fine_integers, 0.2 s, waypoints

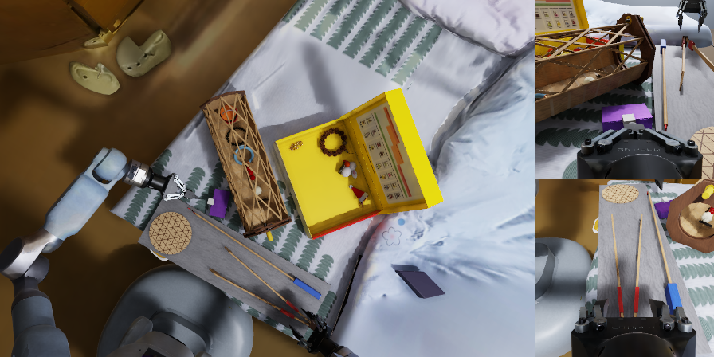R 298 -298 114, 6 69 -72, 100 -9 0, 60. L 468 161 61, 10 -88 -46, -99 -12 1, 0. Camera 570 -40 1460, 5 3 -100, 49 -87 0
29819,-29809,11432,-18610,-17061,-7438,6019,46811,16058,6066,16643,-14676,9946,0

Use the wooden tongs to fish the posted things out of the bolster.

29766,-29827,11342,-18618,-17064,-7410,5962,46870,16130,5228,16688,-14724,9904,0
